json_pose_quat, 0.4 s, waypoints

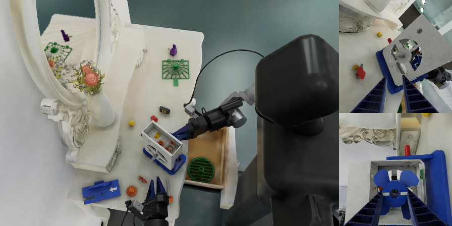R 336 -131 95, 88 48 2, 4 -2 -100, 46. L 377 52 91, 23 -96 -14, -64 -26 73, 31. Camera 280 334 1124, 7 -49 -87, -99 -14 0
{"right": {"position": [0.336, -0.131, 0.095], "rotation": [0.607, -0.608, 0.347, -0.376], "gripper": 0.046}, "left": {"position": [0.377, 0.052, 0.091], "rotation": [0.577, 0.732, -0.191, 0.310], "gripper": 0.031}}

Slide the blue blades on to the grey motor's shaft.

{"right": {"position": [0.342, -0.119, 0.096], "rotation": [0.607, -0.607, 0.349, -0.377], "gripper": 0.000}, "left": {"rotation": [0.577, 0.731, -0.190, 0.311], "gripper": 0.032}}
